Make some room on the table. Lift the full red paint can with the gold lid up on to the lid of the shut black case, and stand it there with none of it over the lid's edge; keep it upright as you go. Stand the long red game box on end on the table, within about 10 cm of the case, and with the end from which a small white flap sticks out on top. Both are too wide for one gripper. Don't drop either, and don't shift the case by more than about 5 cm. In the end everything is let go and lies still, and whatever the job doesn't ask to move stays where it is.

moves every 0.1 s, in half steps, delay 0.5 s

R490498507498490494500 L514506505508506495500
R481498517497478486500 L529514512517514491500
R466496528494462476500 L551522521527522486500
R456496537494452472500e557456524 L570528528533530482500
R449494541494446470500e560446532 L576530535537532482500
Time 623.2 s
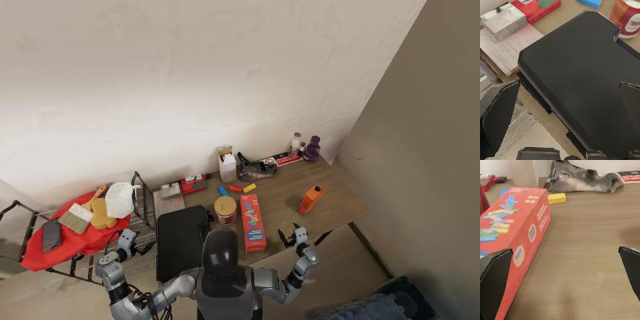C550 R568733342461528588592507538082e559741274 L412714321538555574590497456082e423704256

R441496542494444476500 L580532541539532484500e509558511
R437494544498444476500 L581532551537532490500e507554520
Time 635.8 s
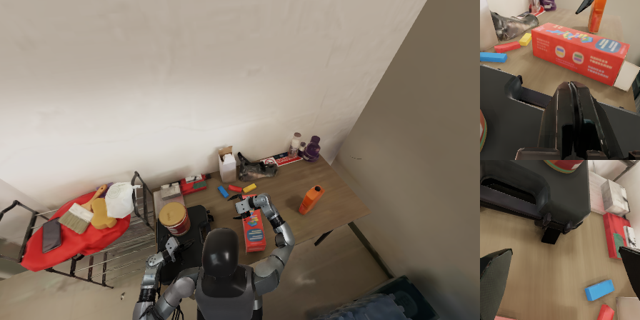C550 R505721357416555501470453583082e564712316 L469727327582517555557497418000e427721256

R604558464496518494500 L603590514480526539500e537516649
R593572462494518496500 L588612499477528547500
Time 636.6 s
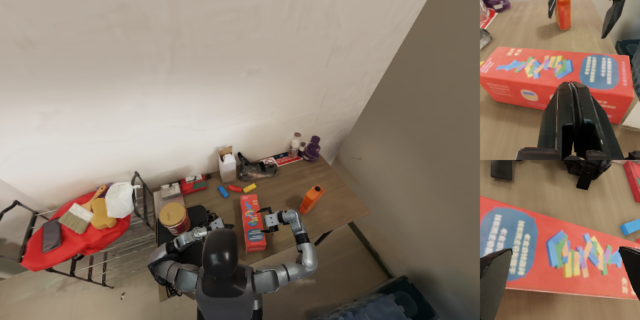C550 R538737346421560510483461591082e578711295 L508733340588537531528512405000e429724305

R512510495e504488496 L500512496
R510510495 L500508496
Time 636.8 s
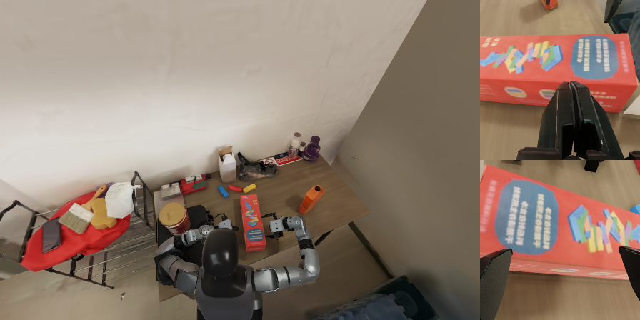C550 R544744343423562514486461591082e579711291 L513741339584549523518515403000e433725311

R506504498 L502506494
R508502499 L502506494
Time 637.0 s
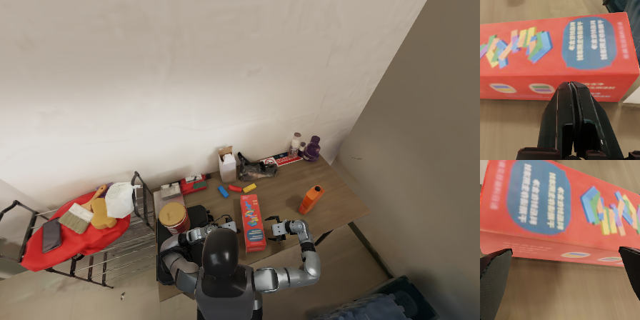C550 R546746343424563517487460591082e579712290 L513745338581555520514515402000e436725313

R506502498 L500504496
R506504498 L500504496
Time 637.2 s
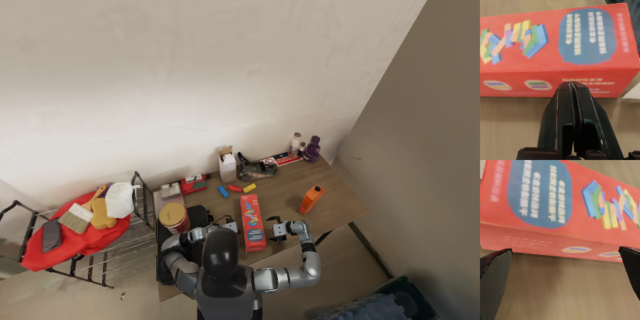C550 R547747342425564516487461591082e579711290 L513745338580556520514515402000e436725314

R504502498
R502502498
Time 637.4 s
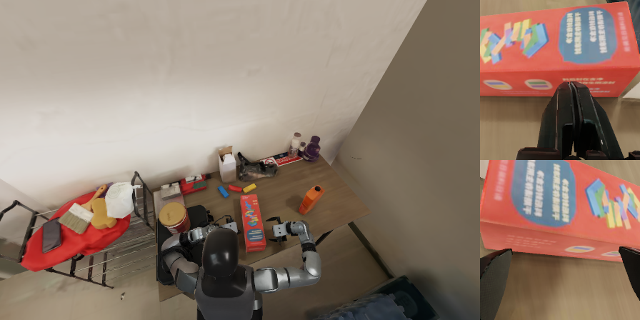C550 R547747342425563516487461591082e579711290 L513746338580557520514515402000e436725314

hold
hold
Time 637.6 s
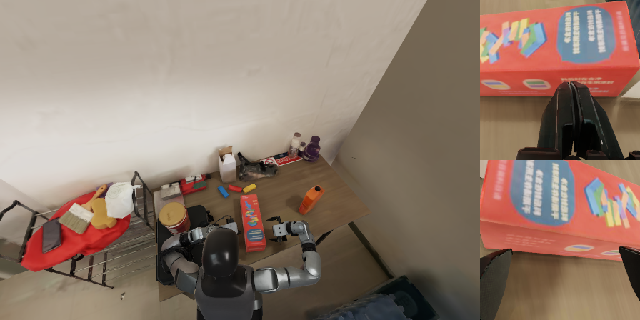C550 R547747342425563517488461591082e580711290 L513746338580557519514514402000e436725314

hold
R499520492504498504500 L504518494510500507500
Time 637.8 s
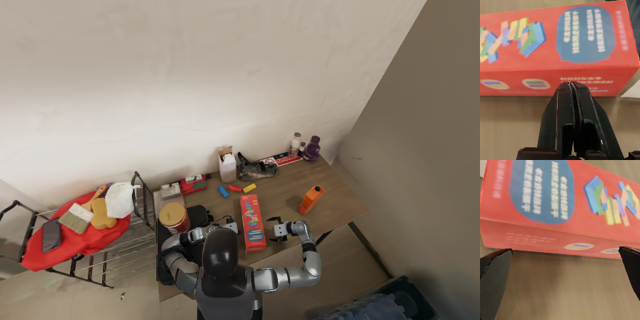C550 R548747342425563517488461591082e580711290 L513746338580557519514514402000e436725314

R495538486507496510500 L509536489519498515500
R493560488507496508500 L512556493517498513500
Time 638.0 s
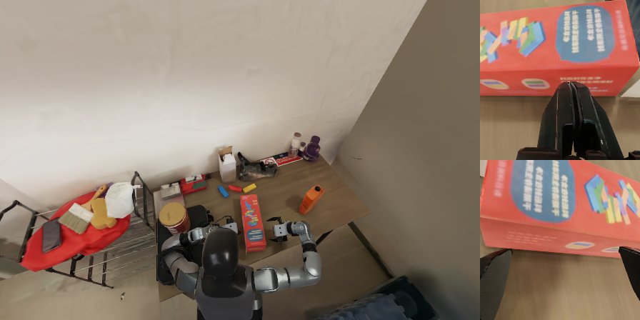C550 R548747342425564517488461592082e580711290 L513746338580557519514514402000e436725314

R489570491 L514568497509500509500
R486562493 L516560507
R480548495 L522544507
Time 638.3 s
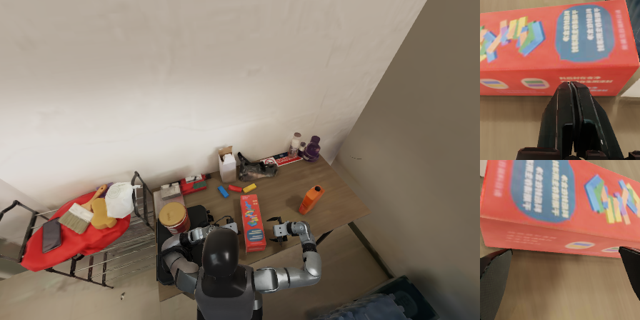C550 R547747342424563517489461591082e579712289 L514747337580557519513515402000e437725314

R478526497 L524522505504500498500
R472516496502496500500 L526506502504502496500
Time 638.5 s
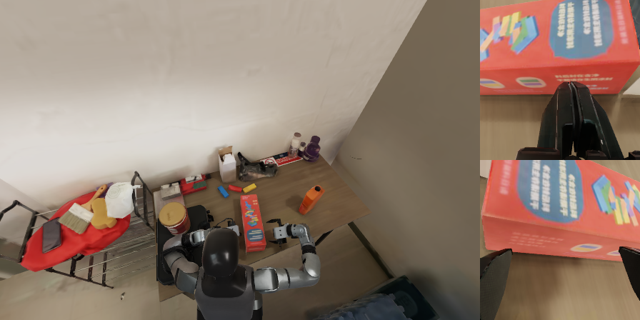C550 R546752341421558518490458590082e578716289 L515751336577560523513521403000e438727314

R472506494502494502500 L524492501504502492500
R472502492502492504500 L524482499505504490500
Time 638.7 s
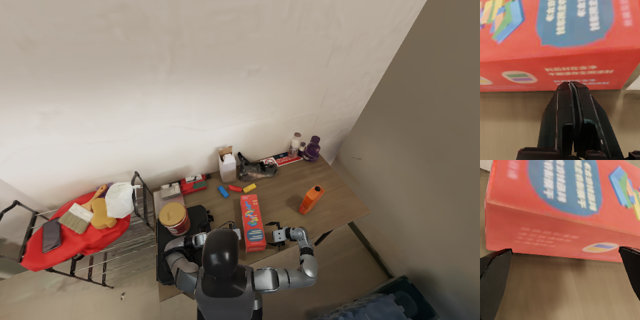C550 R545758340421558518490458590082e577719289 L516758336576561524513522403000e440730313

R471498490502490506500 L524476499505504488500
R469496490502490506500 L526472496505506486500
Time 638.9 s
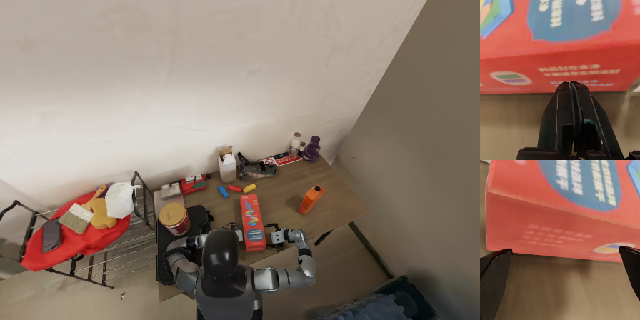C550 R544760340421559519490457590082e577720289 L518760336576561524512522403000e441731313

R469492488500490508500 L524468496505506486500
R469486488500490508500 L522464495505506486500
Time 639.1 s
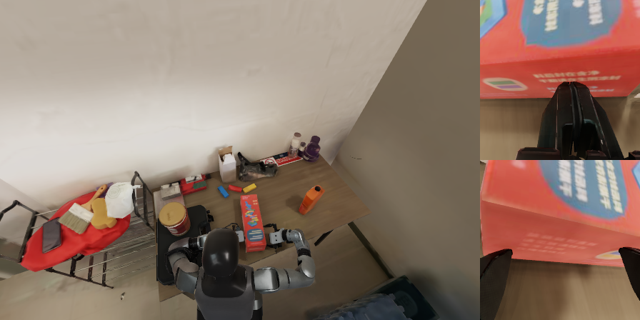C550 R543761340421559519490457590082e576721289 L519761336576560524513522403000e442732313

R463464484491490513500 L513442491505510482500
R455442481483490517500 L503422488505512480500
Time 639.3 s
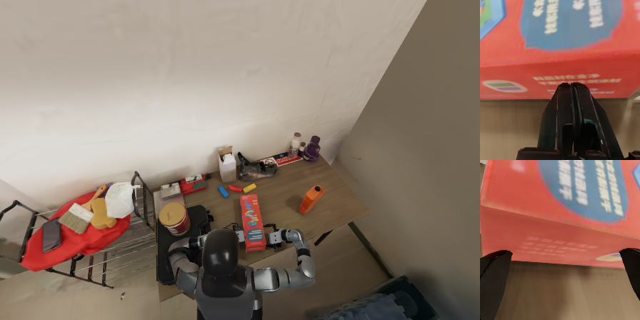C550 R542761340421559519490457590082e576721289 L520761336576560524513522403000e443732313

R447418477473490520500 L495396484505516476500
R445406475465492522500 L487382481506518474500
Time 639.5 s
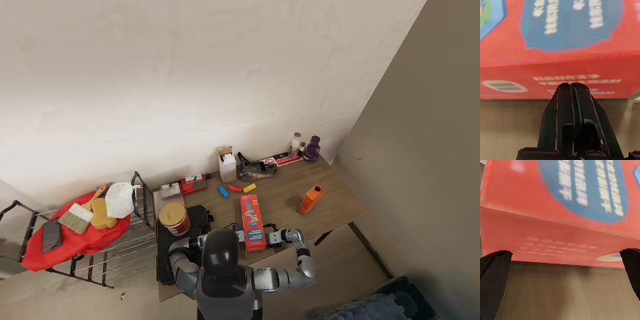C550 R542761340422560519490458590082e577720289 L520761337576560524513523403000e443732313

R453432479475492520500 L497408482503514478500e478482495
R465462486489492515500 L511438487505510480500e496498498
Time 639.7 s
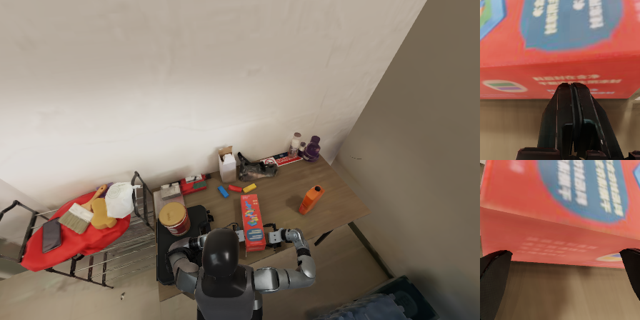C550 R542759340422559518490459591082e577719289 L519760337576560524513523403000e441731313

R478486493499492510500 L520464493505506484500
R478486493503492508500 L520468493507508486500
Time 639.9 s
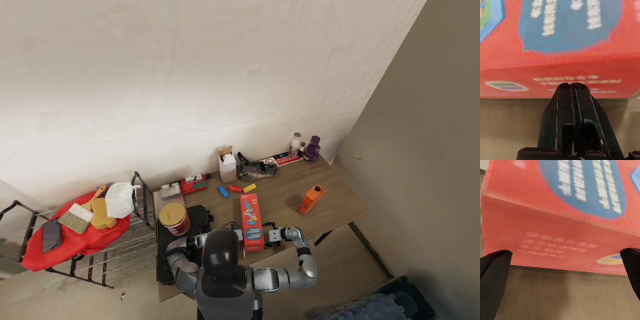C550 R539753339420558514491465593082e579715289 L517754336579558522511523403000e439729313

R478488495503492508500 L520468493507506486500
R478486495503492508500 L520468493507506486500
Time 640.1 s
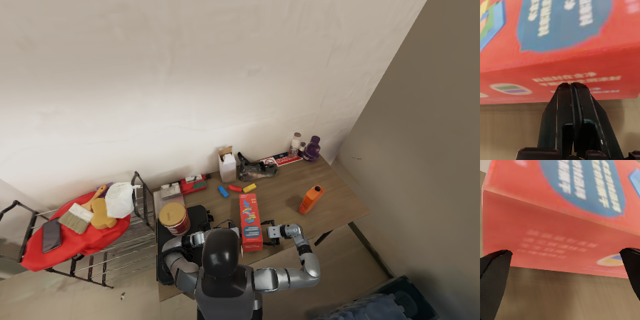C550 R536746337417555508492475596082e579712289 L514747335581555520508522403000e436727312

R478488495503492508500 L520468493507506486500
R478488495503492508500 L520470493505506486500
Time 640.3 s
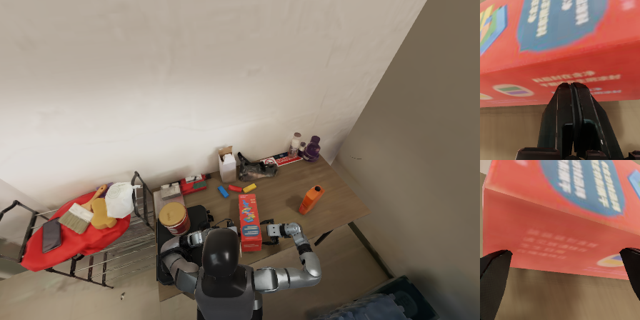C550 R536746337417555507493477597082e580711289 L514746335581555519509521403000e435726312

R478488495505490508500 L520470493505506486500
R471468490495492512500 L510452493503510484500
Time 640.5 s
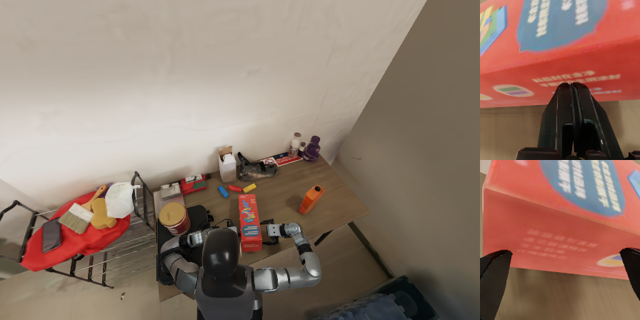C550 R536746337417555507493477597082e580711289 L514746335581555519509521403000e435726312

R465448488485492515500 L501434490501512480500
R455432485473494520500 L493418488501514478500
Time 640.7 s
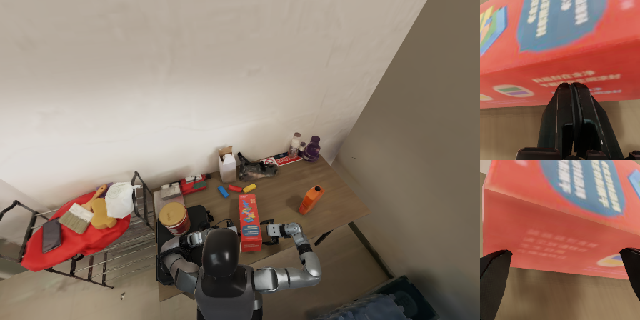C550 R536746337417555507493477597082e580711289 L514746335581555520509522403000e435726312

R451426485466496524500 L487412489503514476500
R451428485464498526500 L485414489501516476500
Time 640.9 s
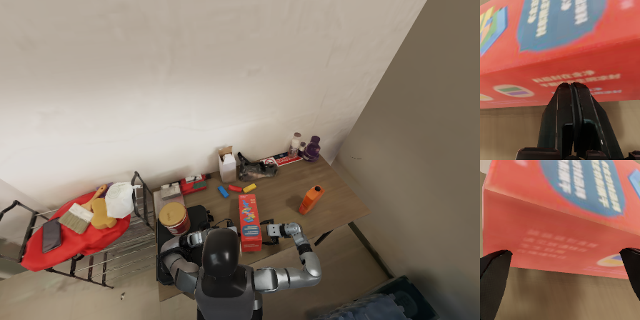C550 R536746337417555507493477597082e580711289 L514746335582555520509522403000e435726312

R453428485462498526500 L485416489501516476500
R457432487462498524500 L487420491499516478500
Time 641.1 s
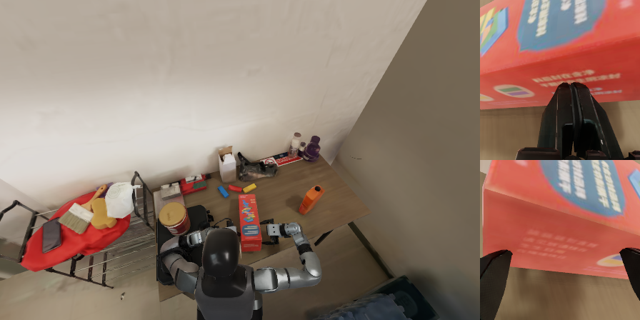C550 R535743337416553505494481598082e580709289 L513743335583553518508521402000e434725311

R457432489462498524500 L487422491499514480500
R458436491462500524500 L486426495499514482500
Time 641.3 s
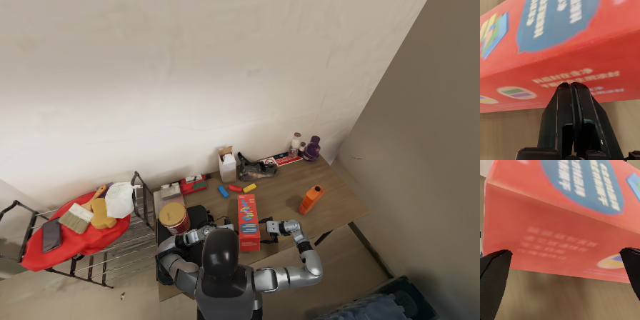C550 R532738336413550501496491599082e580707290 L510738335585551516507520402000e431722310

R460438494462502524500 L488426495501514482500
R464444496460502524500 L490428499501512482500
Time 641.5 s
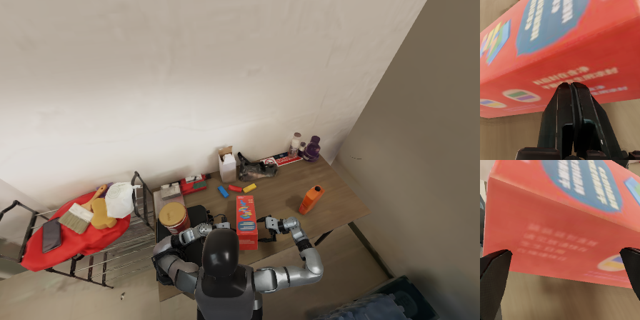C550 R530733336410544497498502600082e580705291 L507733335587547514505520402000e429720308

R466446498461502522500 L492432500501510484500
R468450500461502522500 L494438502501510486500
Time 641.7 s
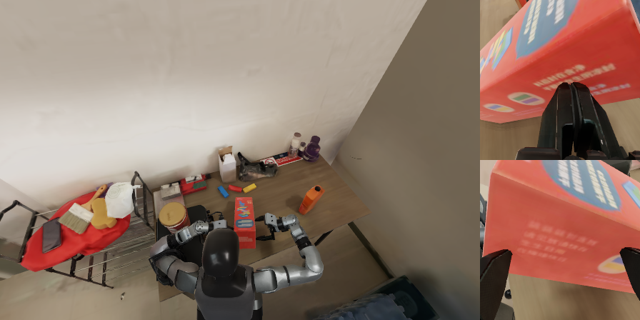C550 R526726336408538494500516599082e580703293 L504727335589545511503518402000e427717307

R468452502461502522500 L494442502501510488500
R470458504461500522500 L494450504499508490500
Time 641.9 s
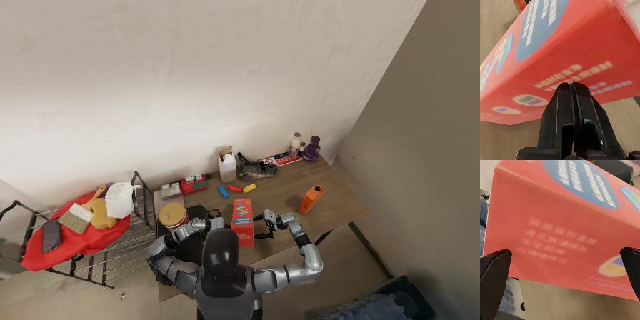C550 R525723336406533492501525597082e579702294 L502724336590543509502517401000e426715306

R469460508461500520500 L496456504498508494500
R471464510461502520500 L498464506498508496500
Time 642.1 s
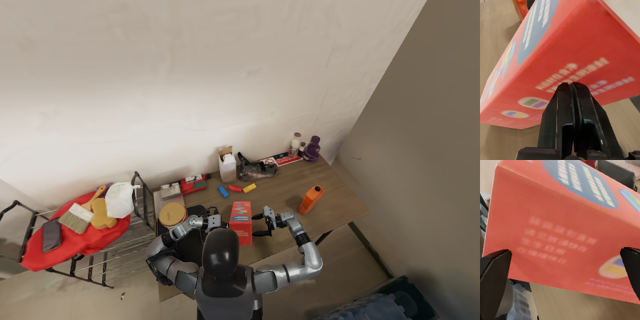C550 R523719336404528492502536593082e579702296 L500720337591542508501516401000e425713306

R473468512461502518500 L498470504498508498500
R475474514461502516500 L500480504498508500500
